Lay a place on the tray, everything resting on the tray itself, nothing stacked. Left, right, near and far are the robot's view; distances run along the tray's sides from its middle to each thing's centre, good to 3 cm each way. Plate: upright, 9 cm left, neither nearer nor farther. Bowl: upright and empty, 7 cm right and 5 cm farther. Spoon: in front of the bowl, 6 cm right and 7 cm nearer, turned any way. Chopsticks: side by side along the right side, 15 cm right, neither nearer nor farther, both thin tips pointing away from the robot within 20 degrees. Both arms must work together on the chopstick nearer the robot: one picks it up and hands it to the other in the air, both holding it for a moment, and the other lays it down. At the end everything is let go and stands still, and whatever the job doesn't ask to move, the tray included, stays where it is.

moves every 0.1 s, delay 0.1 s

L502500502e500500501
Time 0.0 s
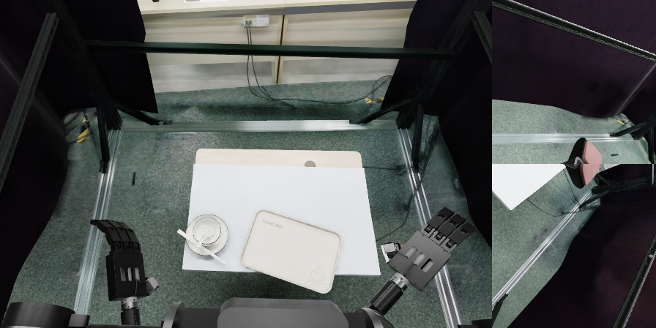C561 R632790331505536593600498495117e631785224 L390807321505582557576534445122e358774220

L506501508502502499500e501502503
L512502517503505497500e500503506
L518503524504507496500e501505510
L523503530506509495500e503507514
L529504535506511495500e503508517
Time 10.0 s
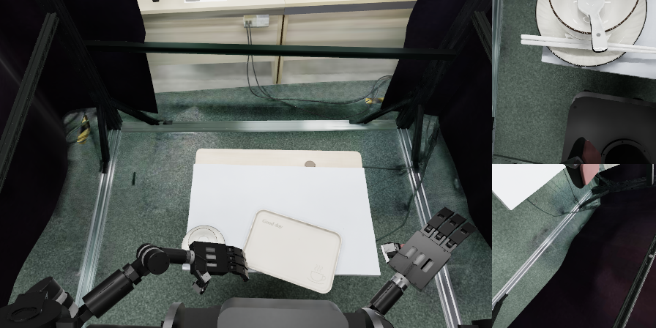C561 R632790331505536593600498495117e631785224 L462860321532554422464431437122e368780279

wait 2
L489500500e493498499
L470500498e479494495
L467500498e477493494
L484500499e490497497
L497500500
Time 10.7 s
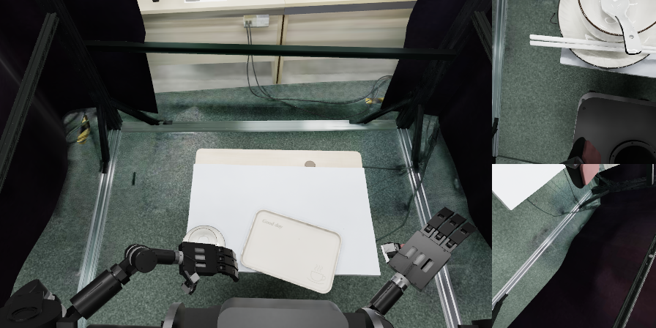C561 R632790331505536593600498495117e631785224 L452860321532554422464431437122e362778277

hold
hold
hold
L501500498e500500500
L503500494e501501498
L503500493500501500500e501501497
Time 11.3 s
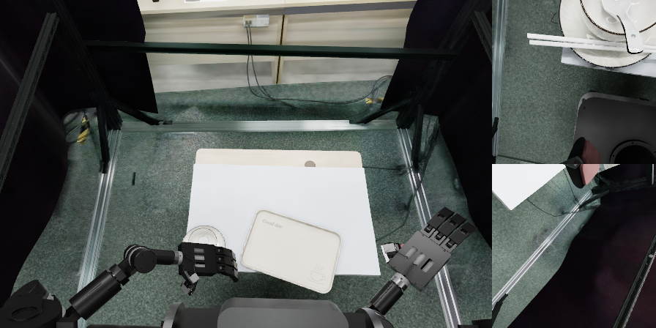C561 R632790331505536593600498495117e631785224 L452860320532554422464431437122e361778277

L501500497e501501500
hold
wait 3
L494501500e496499499
L481501499e488496497
L479500499e486495496
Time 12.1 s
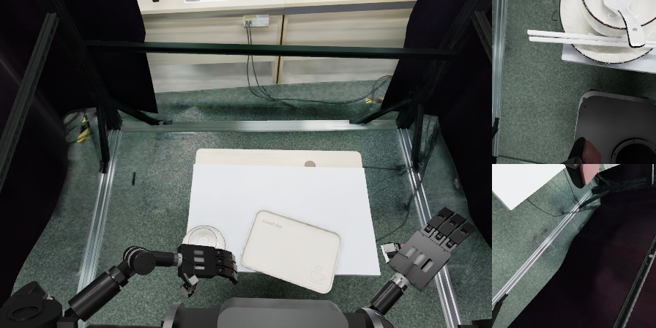C561 R632790331505536593600498495117e631785224 L450860319531554422463431438122e361778276

L490500499e494498498
L498500500
hold
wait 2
L504476500
L508453500
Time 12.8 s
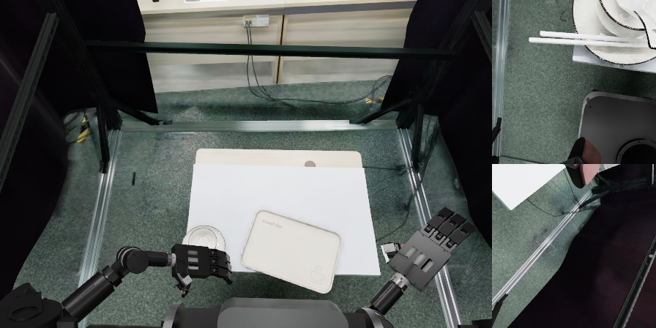C561 R632790331505536593600498495117e631785224 L446858318531554422463431438122e357777275

L500461502
L493472502
L495486501
L499498501
hold
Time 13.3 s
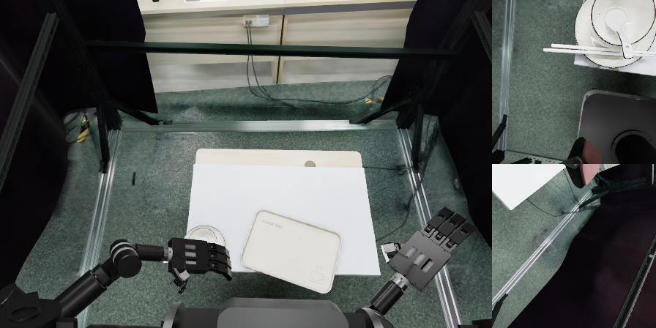C561 R632790331505536593600498495117e631785224 L446843319531554422463431438122e352774275

hold
L487487508500500500460
L473474516500500500460
L469466520500500500460
L469461520500500501460
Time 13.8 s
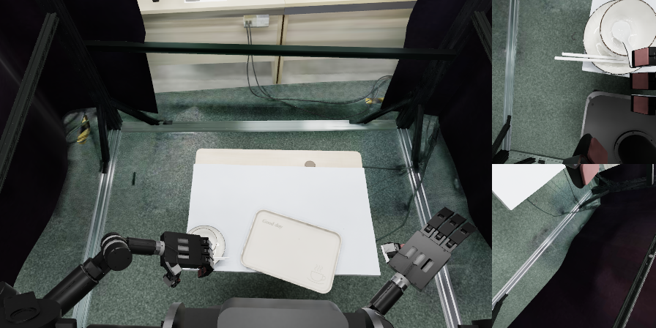C561 R632790331505536593600498495117e631785224 L439835323531553421463431438059e348771277

L483478512501500501496
L496496504501500500488
hold
hold
hold
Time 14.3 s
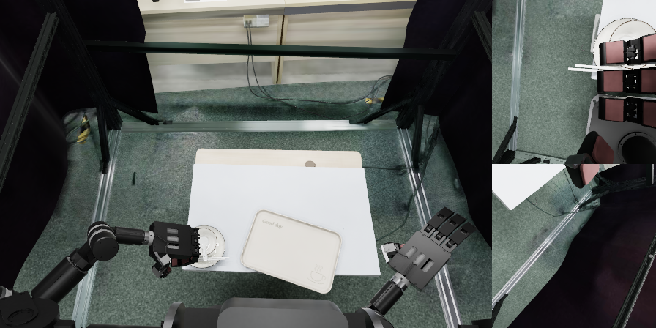C561 R632790331505536593600498495117e631785224 L433827327531554422463431438031e343767280

hold
L500501502500499500500e500501499
L501504506501497500500e501502498
L502508512502494499500e502503497
L501513518502491499500e504504496
L499517523503489500500e505506495
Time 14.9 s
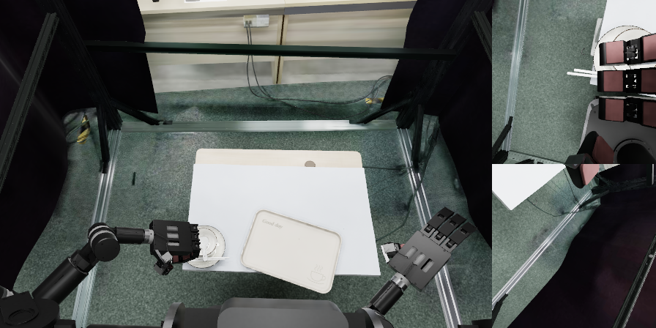C561 R632790331505536593600498495117e631785224 L434830332537555425467433434031e344768279

L497521527504488500500e506506494
L494525530505486500500e507507492
L490527532506484500500e508508490
L485530532507484501500e509509489
L481532532508484502500e510509489
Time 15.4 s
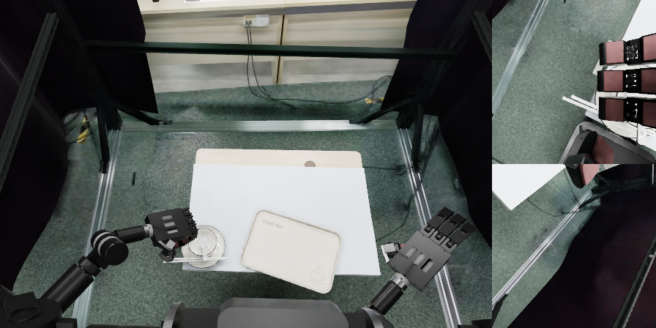C561 R632790331505536593600498495117e631785224 L430843350555562445488441421031e348772275

L477532530509484503500e511510487
L473532526511485505500e511510486
L470531522512486505500e511509485
L469528516512488506500e512509484
L469525511512490507500e513509483
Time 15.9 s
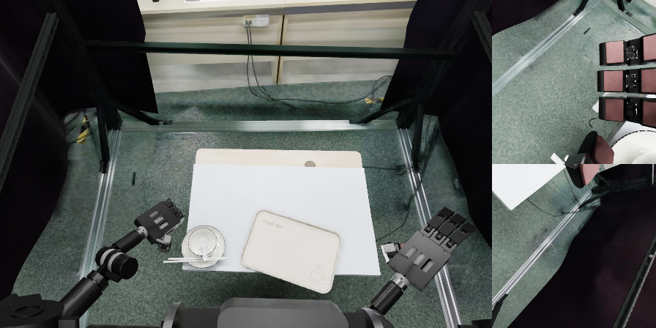C561 R632790331505536593600498495117e631785224 L416860366563575478517460410031e353777267

L471522506513492507500e513508483
L475518500513493506500e512508483
L479515495513496506500e514508482
L485511490514499507500e513507482
L491508485513501507500e512506482
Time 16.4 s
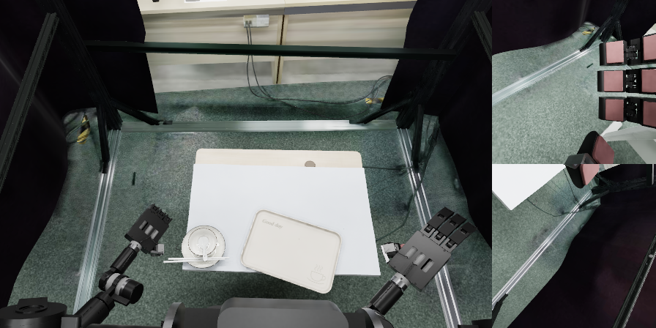C561 R632790331505536593600498495117e631785224 L402869369554584508531489406031e360781257

L497505482512502505500e512505482
L502503479512503505500e512504483
L507502476510505504500e511503483
L511500475509506503500e510503484
L513499474508506502500e510502485
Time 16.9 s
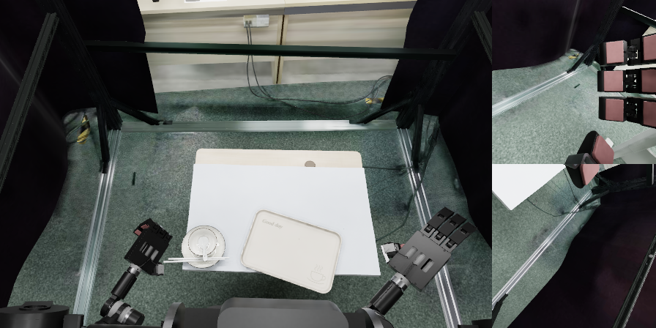C561 R632790331505536593600498495117e631785224 L401870359548584526525515404031e366783248

L515499474507507501500e509502487
L514499476506507501500e508501489
L513500479504505501500e506501490
L511499482503504500500e505500492
L509499487502504500500e504500495
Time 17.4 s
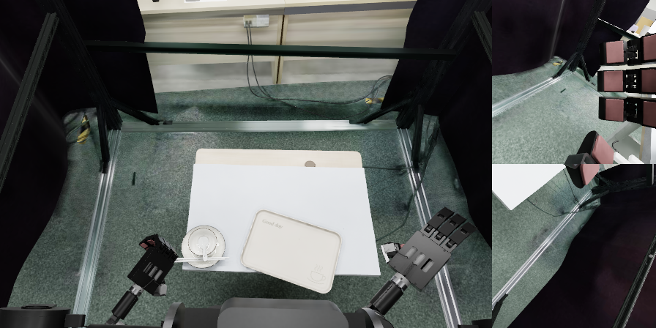C561 R632790331505536593600498495117e631785224 L408868346550581530514527405031e370784241

L505500493e502500498
L502500497e501500500
hold
hold
hold
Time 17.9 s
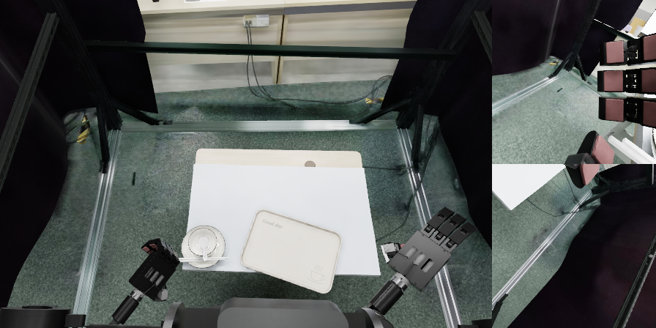C561 R632790331505536593600498495117e631785224 L410868343551581530511528405031e371784240

hold
L503505502e508503507
L511514508e521508519
L516516514501501499500e530510528
L513510514e524507523
L506503508e510502509
L502500502
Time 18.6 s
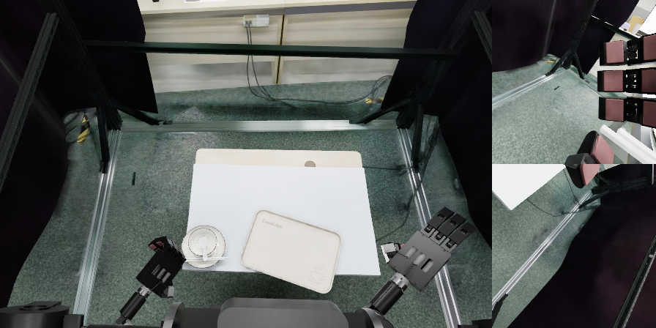C561 R632790331505536593600498495117e631785224 L415874347552580530511529405031e381787248

hold
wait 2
L503500500e500500499
L509500500e502500498
L510499500e503500498
L504499500e501500498
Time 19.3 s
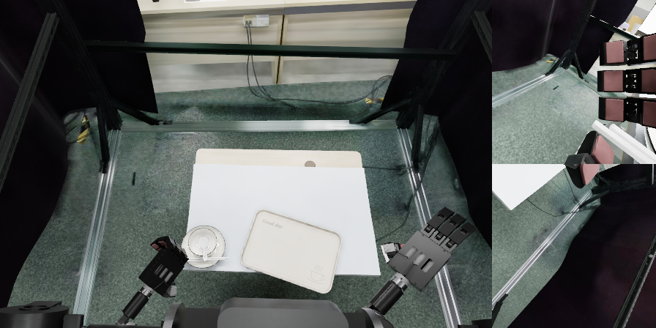C561 R632790331505536593600498495117e631785224 L418874348552580530510529405031e382787248

hold
hold
hold
hold
R500500500500500500460 L500500500500500501480
R500500500500500500460 L500500500500500501480
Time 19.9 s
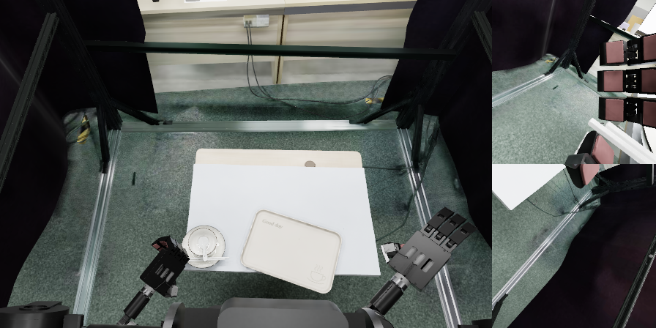C561 R632790331505536593600498495096e631785224 L418874348552580530510529405020e382787248

R500500500500500500460
R500500500500500500460
hold
R500500500500500500494
R500500500500500500494
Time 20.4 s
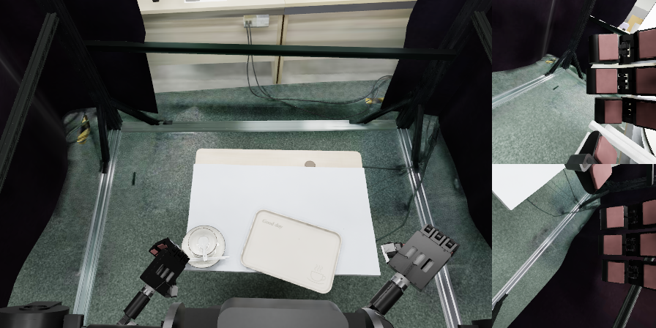C561 R632790331505536593600498495035e631785224 L418874347551580530510529405010e381787247

hold
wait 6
L501487479
L503473459
L497460470
L495450487e453477467
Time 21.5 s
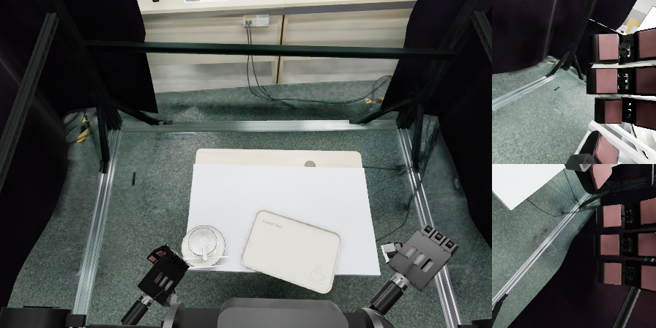C561 R632790331505536593600498495031e631785224 L419865338551581530510529405010e372784236

L496470495e470486487
L500495498
hold
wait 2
L504501503498499496500e504502501
L517503510494493488500e518507503
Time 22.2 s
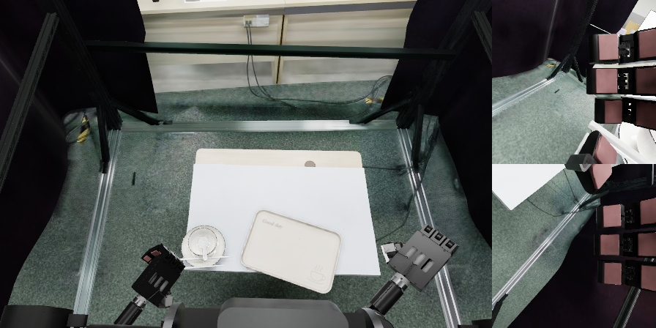C561 R632790331505536593600498495031e631785224 L418855336552580529511528405010e364779229

L534505518489486478500e536513505
L555504522483483466500e553515507
L574500522480481456500e567513508
L591491521478480449500e576508509
L604477519477481443500e580501510
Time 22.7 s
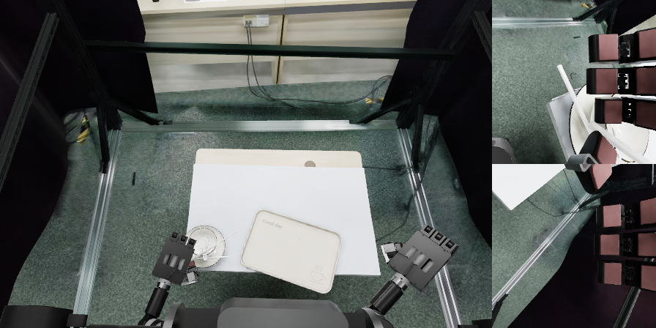C561 R632790331505536593600498495031e631785224 L447857345584546528541477412010e389784231

L610460518478483440500e580493510
L607447516479486441500e576486509
L594438515482489445500e567481508
L575437514486491452500e555480506
L552448511490493464500e540482505
